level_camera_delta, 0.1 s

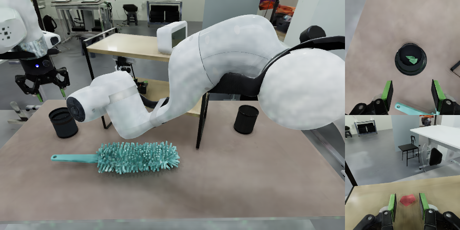R -123 358 694, 34 24 91, 94 0 -35, 42. L -410 351 566, -11 98 19, 86 0 51, 65. Camera 674, 1 60 80, 100 -2 0

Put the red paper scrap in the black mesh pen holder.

R501501505500500500501 L500500500500500500500
